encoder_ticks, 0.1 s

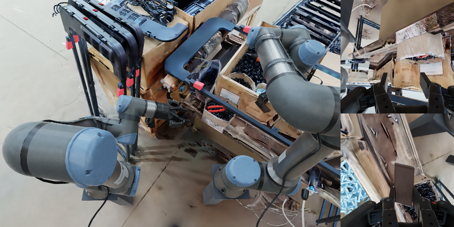R joints -99 -98 -99 102 -100 -40, 300 -440 230, -5 18 -98, -50 85 18, 29. L joints -99 -85 -152 -10 31 -120, 263 -100 178, 7 -87 -48, 99 11 -6, 53. Camera -190 -27 1016, 49 0 -87, -1 -100 -1
916,929,925,3213,912,1588,29,923,1077,314,1930,2404,683,53

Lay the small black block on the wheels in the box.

948,870,1050,3186,953,1600,0,923,1077,314,1930,2404,683,52
